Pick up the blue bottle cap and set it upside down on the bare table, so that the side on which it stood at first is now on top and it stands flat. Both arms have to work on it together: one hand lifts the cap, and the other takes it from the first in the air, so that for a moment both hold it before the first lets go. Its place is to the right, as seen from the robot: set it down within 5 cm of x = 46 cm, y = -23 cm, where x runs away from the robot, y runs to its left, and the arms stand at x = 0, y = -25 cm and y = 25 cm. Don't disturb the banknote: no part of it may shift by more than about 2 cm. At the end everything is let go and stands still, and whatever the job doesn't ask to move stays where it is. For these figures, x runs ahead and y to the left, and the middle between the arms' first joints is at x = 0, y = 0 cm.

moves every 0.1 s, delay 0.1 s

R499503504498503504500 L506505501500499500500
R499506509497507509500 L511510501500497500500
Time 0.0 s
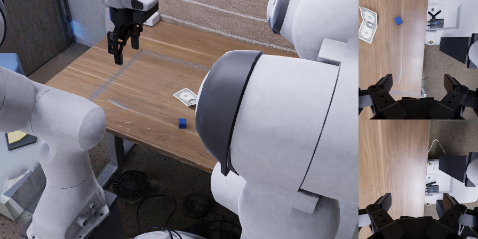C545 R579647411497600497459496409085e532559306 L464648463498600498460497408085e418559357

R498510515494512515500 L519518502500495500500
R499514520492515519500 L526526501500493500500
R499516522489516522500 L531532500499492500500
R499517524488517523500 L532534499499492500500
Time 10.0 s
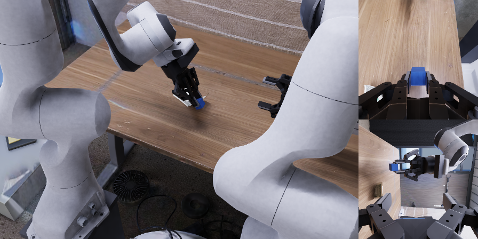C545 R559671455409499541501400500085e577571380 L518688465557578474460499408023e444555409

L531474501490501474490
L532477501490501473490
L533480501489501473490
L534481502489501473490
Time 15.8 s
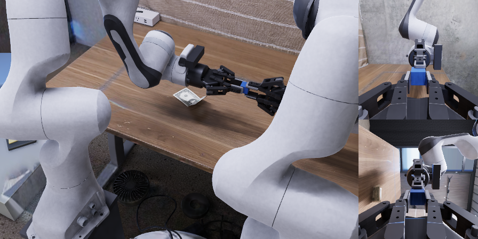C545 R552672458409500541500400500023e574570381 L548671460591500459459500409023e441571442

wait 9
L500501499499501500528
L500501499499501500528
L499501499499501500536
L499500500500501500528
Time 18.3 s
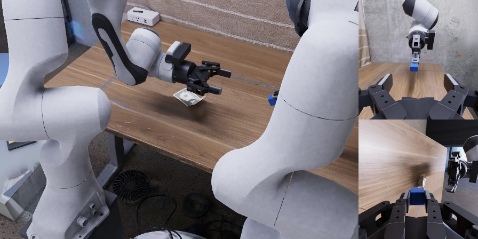C545 R575678452424555535449416520023e565560367 L538672465591500460460500409085e437571442

R516520481486501475490 L495499500
R514522482486501475490 L496499501
R512524483486501475490 L496499501
R510525485487501475490 L497500502
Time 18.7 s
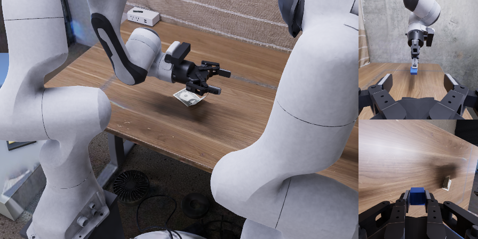C545 R583686449444578526428438531023e561558364 L537671465591500459459500409085e437571442

R508527486487501475490
R506528487487501474490
R504529489488501474490
R503530491488501474490
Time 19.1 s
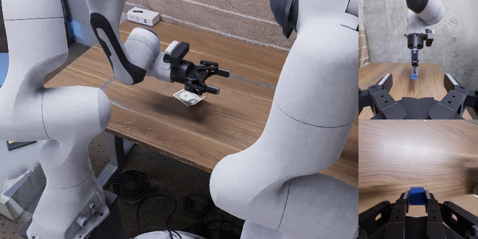C545 R587694447463592517416460537023e559557365 L536671465591500459459500409085e436571441

R503533492488501475490
R503535493488502475490
R503538494490502479490
R503540496493502483490
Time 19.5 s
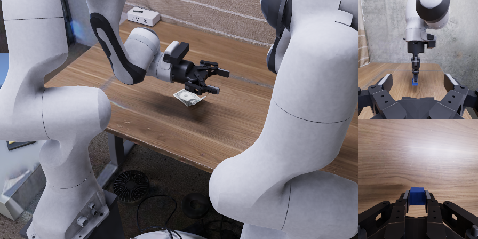C545 R588703445490599504409490540023e557559370 L536671465591500459459500409085e436571441

R503536496496502489490
R503531497498502493490
R503522497499501496490
R503515499500501497490
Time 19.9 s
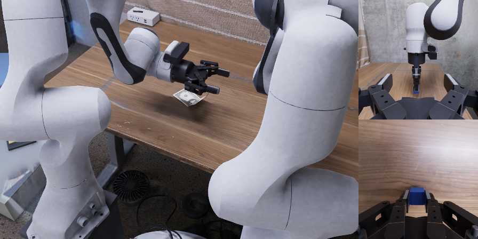C545 R588712444497600500409498540023e556562377 L536671465591500459459500409085e436571441

R502509501
R501506502
R500505502
R500505502
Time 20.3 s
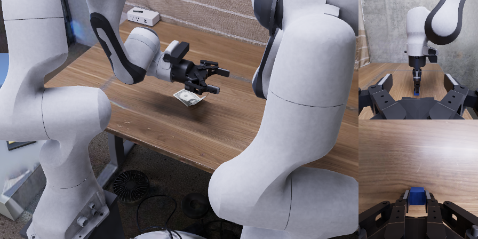C545 R589714443498600500409499540024e556564379 L537671465591500459459500409085e436571441

R500505502
R500505502
R500505502500501498527
R499505501500501498527
R499505501500501499527
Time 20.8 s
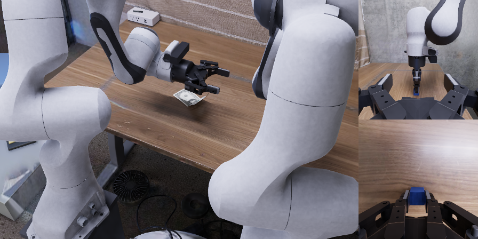C545 R589715444499600501409499541032e556564379 L537671465591500459459500409085e436571441

R499503500499500499519
R500490501500500500510
R500477501
R501465501500500500517
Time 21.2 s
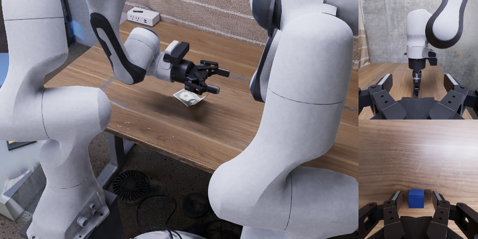C545 R589716444500600500409500541051e556564380 L537671465591500459459500409085e436571442

R499457498500500501517
R497455495499500502513
R495459493
R495465491499500502517
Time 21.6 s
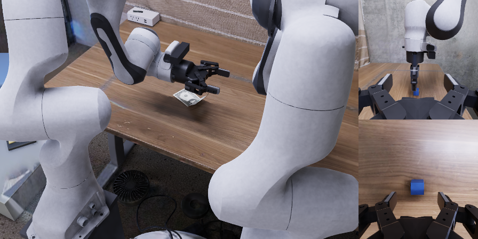C545 R590708446502600501409501541068e555562376 L537671465591500459459500409085e436571442

R495471490498500502517
R494476488498500502513
R494479488
R494480488
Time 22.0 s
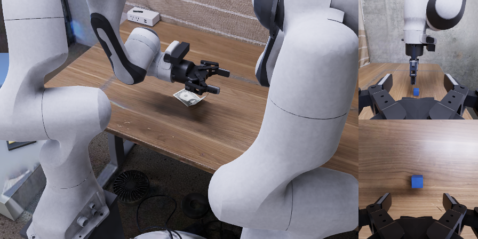C545 R590701447502600502409501541085e555559370 L537671465591500459459500409085e437571442

R494480488
R494480488
R495482488
R495485488
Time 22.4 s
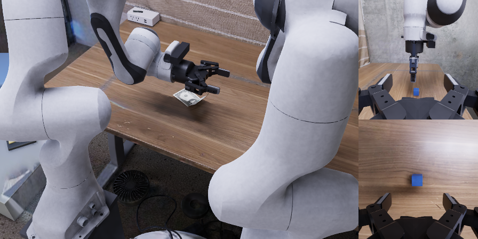C545 R590699447502600501409501541085e554558368 L537671465591500459459500409085e437571442

R495488487
R495490487
R494491487
R495492489
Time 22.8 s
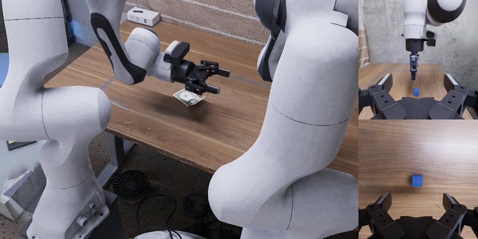C545 R590697446501600500409501541085e554557366 L537671465591500459459500409085e437571442

R496493493
R498496496
R499499498
hold
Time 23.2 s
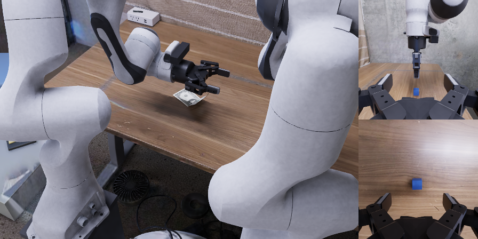C545 R589695444500600500409500541085e554556363 L537671465591500459459500409085e437571442

R501502501
R501502502
R501502502
R501502502
R501502502
R501502502
R502502502
R502502502
R502502502
R502501502
R502501503
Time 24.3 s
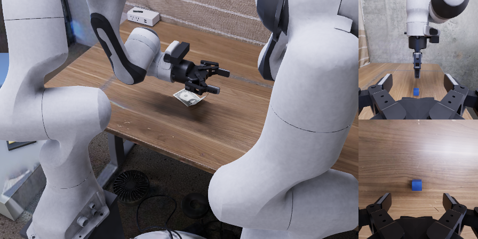C545 R589695443500600500409500541085e554556363 L537671465591500459459500409085e437571442

R502500503
R501500503
hold
hold
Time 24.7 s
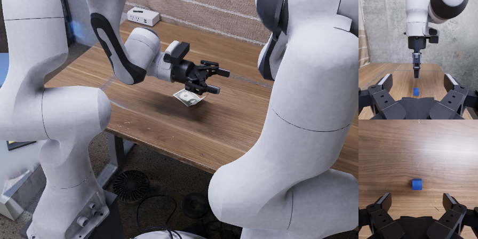C545 R589695444500600500409500541085e554556363 L537671465591500459459500409085e437571442

hold
hold
hold
hold
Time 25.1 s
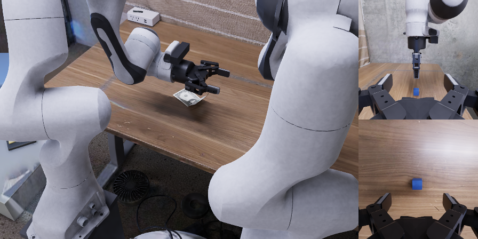C545 R589696444500600500409500541085e554556363 L537671465591500459459500409085e437571442

hold
hold
hold
hold
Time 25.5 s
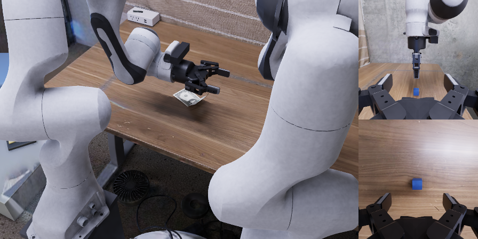C545 R589696444500600500409500541085e554556363 L537671465591500459459500409085e437571442

hold
hold
hold
hold
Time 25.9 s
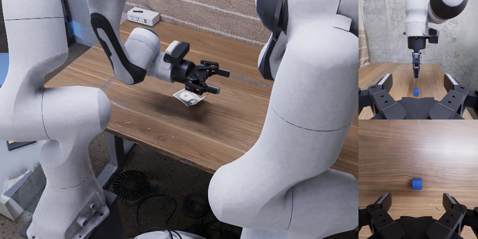C545 R589696444500600500409500541085e554556363 L537671465591500459459500409085e437571442

done
